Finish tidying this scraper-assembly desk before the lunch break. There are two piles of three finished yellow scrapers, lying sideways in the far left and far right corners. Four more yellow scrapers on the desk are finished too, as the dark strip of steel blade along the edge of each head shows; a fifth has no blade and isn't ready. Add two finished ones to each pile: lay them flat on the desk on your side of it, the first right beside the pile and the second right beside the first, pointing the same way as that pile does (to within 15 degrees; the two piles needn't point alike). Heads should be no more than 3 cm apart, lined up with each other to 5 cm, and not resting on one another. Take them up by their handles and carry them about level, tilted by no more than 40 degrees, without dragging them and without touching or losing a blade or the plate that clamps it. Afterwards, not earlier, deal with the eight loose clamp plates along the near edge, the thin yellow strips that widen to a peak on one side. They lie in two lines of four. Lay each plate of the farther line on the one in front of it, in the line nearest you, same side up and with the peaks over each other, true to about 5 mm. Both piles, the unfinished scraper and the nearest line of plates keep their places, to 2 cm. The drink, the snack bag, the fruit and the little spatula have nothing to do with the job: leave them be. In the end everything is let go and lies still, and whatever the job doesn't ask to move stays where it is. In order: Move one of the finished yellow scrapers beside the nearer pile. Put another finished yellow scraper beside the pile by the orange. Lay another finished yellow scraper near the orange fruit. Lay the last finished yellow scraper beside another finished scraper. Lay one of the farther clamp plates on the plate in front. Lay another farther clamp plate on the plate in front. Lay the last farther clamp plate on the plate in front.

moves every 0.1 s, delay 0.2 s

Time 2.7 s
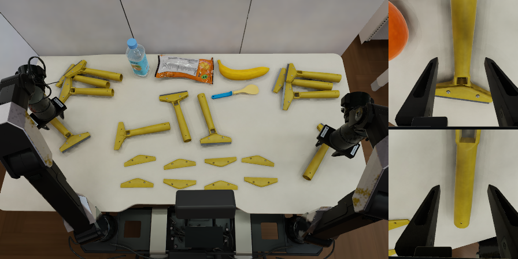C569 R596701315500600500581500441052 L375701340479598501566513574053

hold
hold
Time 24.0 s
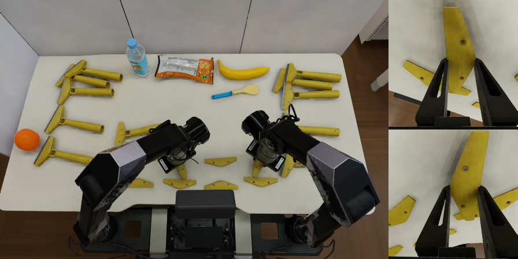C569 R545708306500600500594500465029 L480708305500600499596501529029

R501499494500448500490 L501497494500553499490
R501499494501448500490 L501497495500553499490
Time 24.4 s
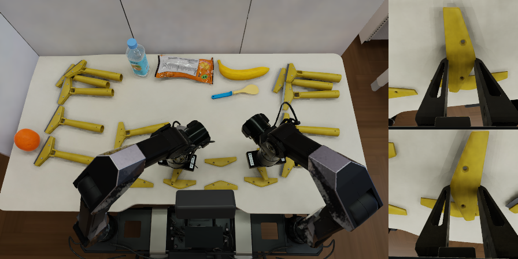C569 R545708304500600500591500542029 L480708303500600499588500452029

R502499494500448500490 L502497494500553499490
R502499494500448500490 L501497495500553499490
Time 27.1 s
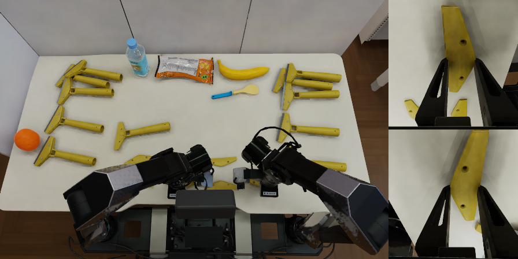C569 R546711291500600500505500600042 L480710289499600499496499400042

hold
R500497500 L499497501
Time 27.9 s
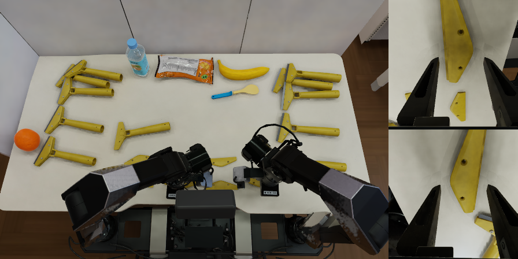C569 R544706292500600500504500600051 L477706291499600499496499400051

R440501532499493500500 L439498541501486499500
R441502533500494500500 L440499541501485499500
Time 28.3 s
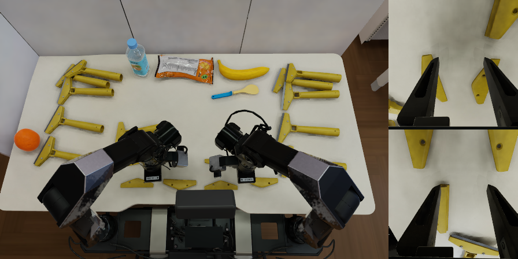C569 R524706303500600500496500600051 L456706305500600499511499401051

R480501510 L479500513500494500500
R493499503 L492500505
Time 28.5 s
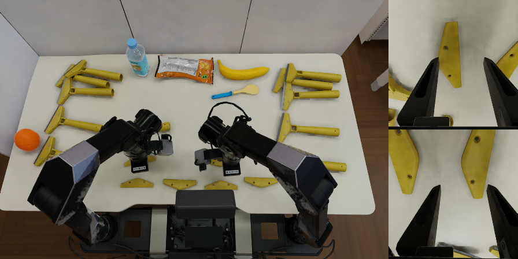C569 R515707307500600500493500600051 L447706311500600500519499402051

R497499502 L496500502
hold
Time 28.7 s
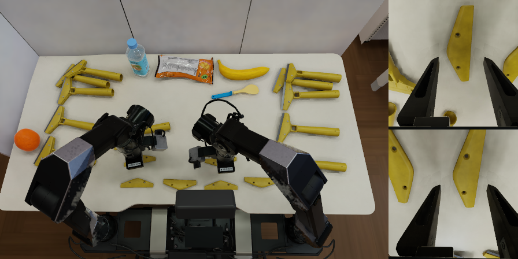C569 R514707308500600500493500600051 L446706311501600500519499402051

hold
hold
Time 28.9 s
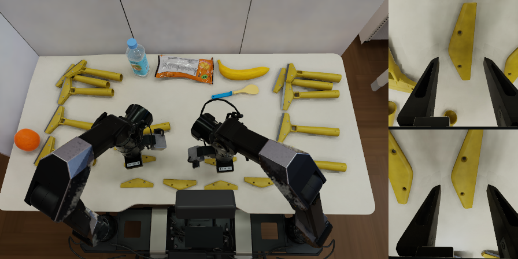C569 R514706308500600500493500600051 L446706311501600500520500402051

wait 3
R500504500 L500504500
R500508500 L500509500
R500512500 L499512499
R501514500 L499514498
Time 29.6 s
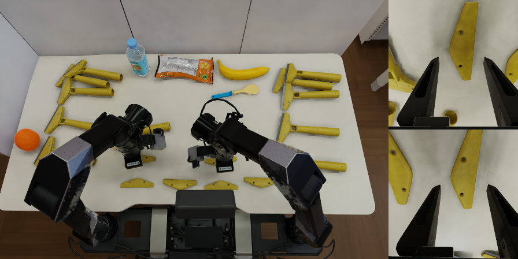C569 R514708308499600501493499600051 L446708312501600500520500402051

R501513500500501499493 L499512499500499500493
R501510499500501499493 L500511499500499500493
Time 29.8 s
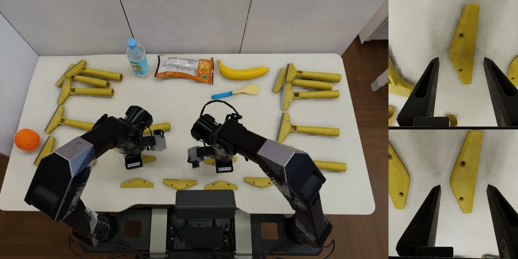C569 R514710308499600501493499600051 L446709311501600500520500402051

R501508500500500500489 L500508500500500500489
R501506500500499500493 L500507500499500501493
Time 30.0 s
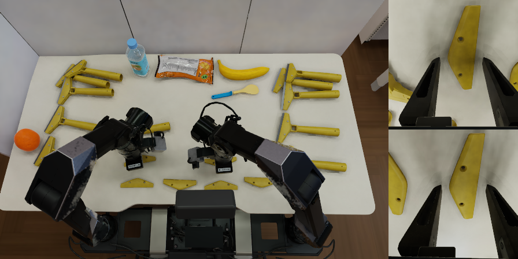C569 R514712308500600500494500600045 L446711311501600500520500402045

R501504499500500500476 L500504500500500501476
R501503500500500499479 L500504500500500500479
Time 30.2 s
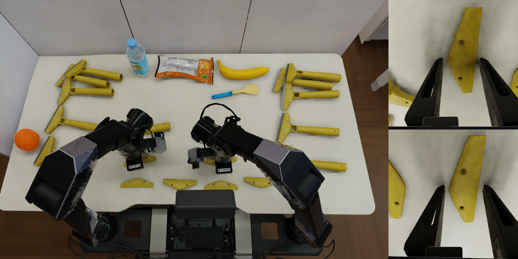C569 R514713308499600500494500600035 L446712311501600500520500402034

R500503501500500499488 L500504501500500501488
R501503501500500499489 L500503501500500501489
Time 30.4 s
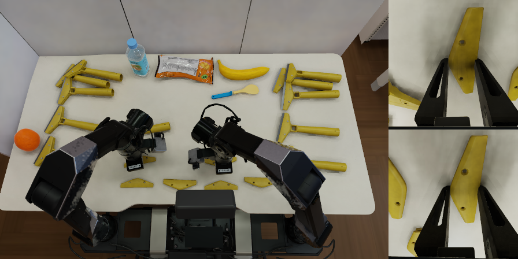C569 R514713308499600500494500600030 L446712311501600500520500402029

R501499501500500499489 L500502501500500501489
R501496501500500499489 L500501501500500501489
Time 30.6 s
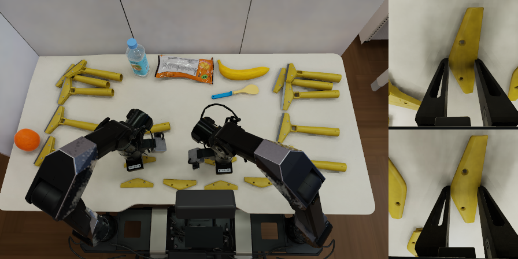C569 R514713308499600500494500600030 L446712311501600500520500402029

R501489500 L500496501
R500482500 L500491501
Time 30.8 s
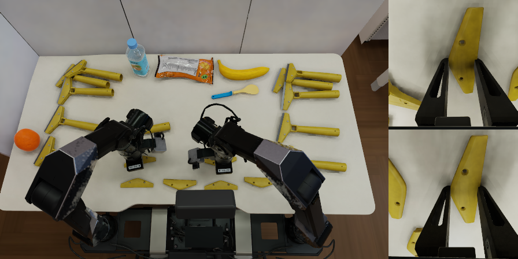C569 R514712308500600500494500600030 L446712311501600500520500402029

R498485500501510501490 L500487500
R498491499501519501490 L500485499
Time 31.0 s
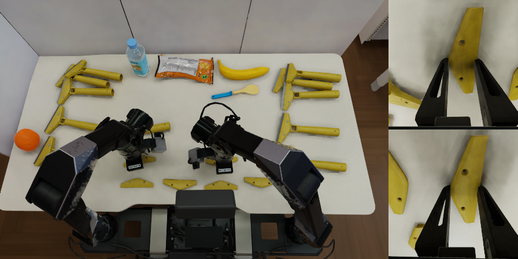C569 R515710308501600499494501600030 L446711311500600500520500402029

R499496497500532501490 L500489495500503499490
R499497495500543501490 L500493491501505499490
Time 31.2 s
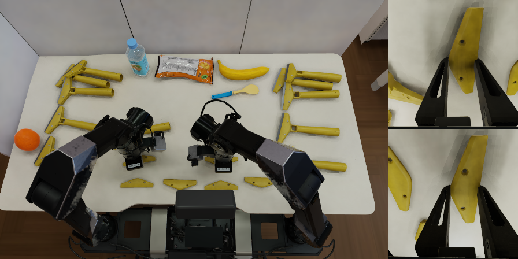C569 R514708308501600499516500599030 L446709311500600499519499402029

R499497494501549501490 L500497484500508500490
R499498493501550500490 L500499478500511500490
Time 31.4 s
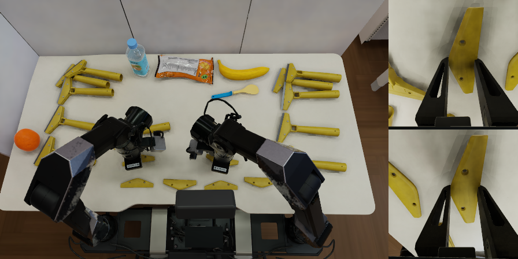C569 R514708307500600500549500587030 L445708309500600500516500401029

R499498493500550500490 L500500479500511499490
R499499493500550500490 L500500482501510499490
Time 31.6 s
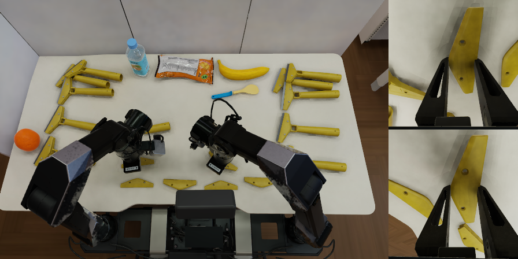C569 R514708306500600500572500569029 L445708306500600499510499401029

R500498493500551501490 L500500489501506499490
R499498493500550501490 L501499493500503499490
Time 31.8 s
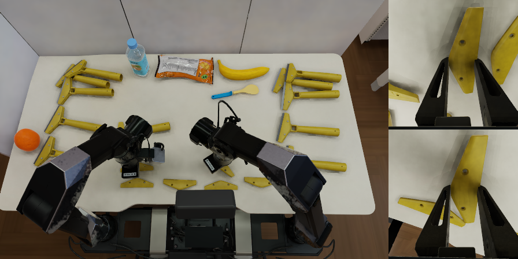C569 R514708305501600500593500536029 L445709303500600499504499400029

R499498494501550501490 L501499497
R499498493500551500490 L501499498
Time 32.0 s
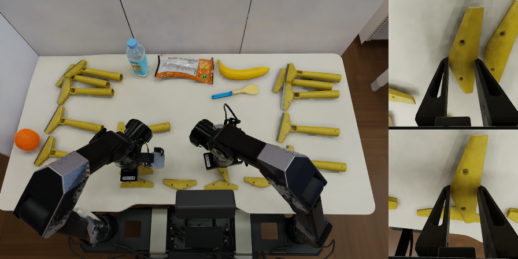C569 R514708304500600500599500489029 L445709302500600499502499400029

R499498493500551500490 L501499498
R499498493500550501490 L501499499
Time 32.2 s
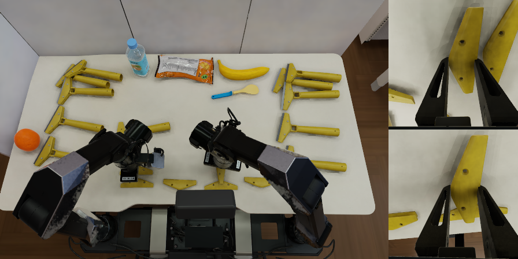C569 R514708303500600500592500460029 L445709302500600499502499400029

R499498493501550501490 L501499499
R499498493500550501490 L501499499
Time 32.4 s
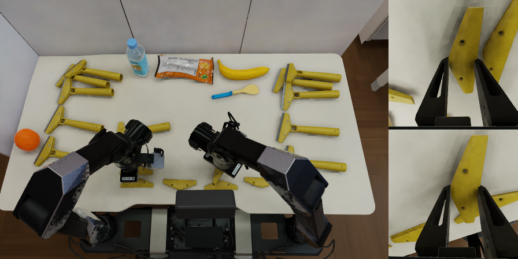C569 R514708302500600500562500422029 L445709301500600499501499400029

R499500494500543501490
R499501495500538500490
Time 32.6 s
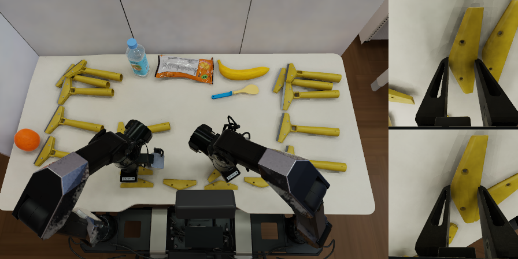C569 R514708300500600500531500405029 L445709301500600499501499400029

R500502496500523500490
R500502497500510500490
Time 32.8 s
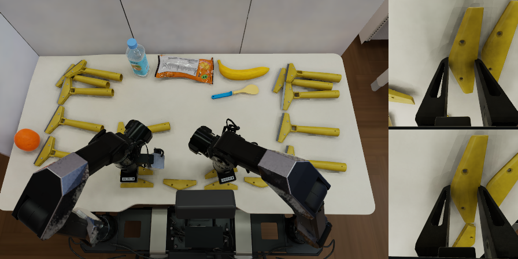C569 R513708300500600500506500400029 L445709301500600499501499400029

R500501498500504501490
hold
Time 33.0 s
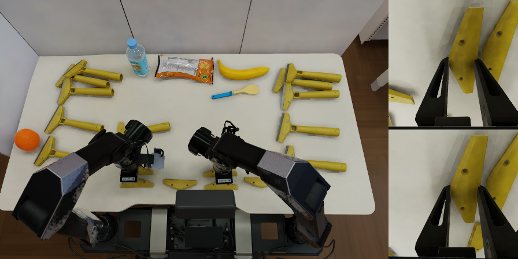C569 R514709299501600500501500400029 L445709301500600499501499400029

R500498499
R500498499
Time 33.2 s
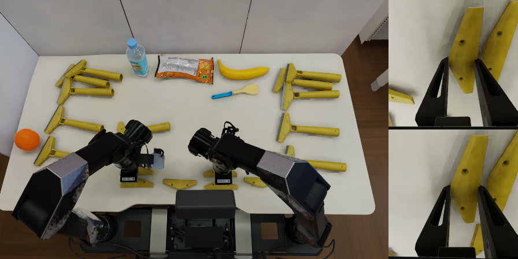C569 R514709299500600500500500400029 L445709301500600499501499400029

R500498499
hold
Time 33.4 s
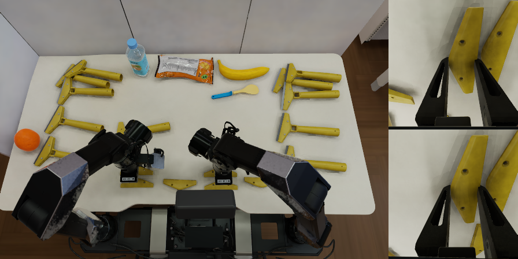C569 R514709299500600500500500400029 L445709301500600499501499400029

hold
hold
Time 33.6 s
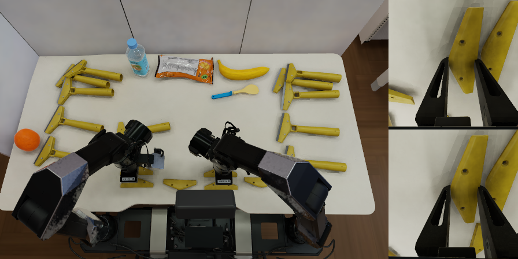C569 R514709299500600500500500400029 L445709301500600499501499400029

hold
R500500497 L500500497
R499500495 L500500495
R499500487500500499490 L501500487
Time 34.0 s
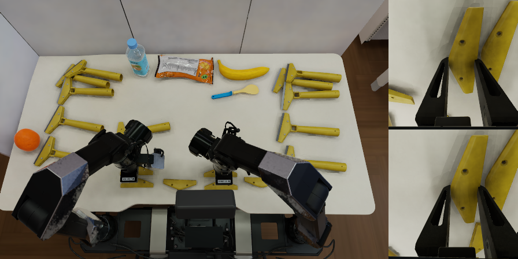C569 R514709299500600500500500400029 L445709301500600499501499400029

R500501479500499498490 L501500481501501499490
R501502478 L501501480
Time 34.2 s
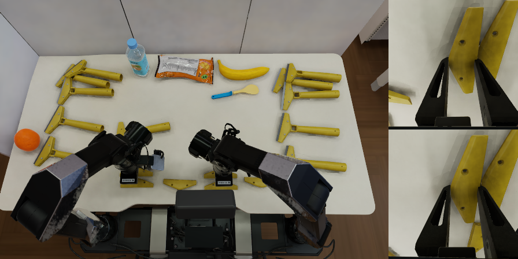C569 R513709297500600500500500400029 L445709299500600499501499400029

R501503482 L501502483
R501504490 L501503490
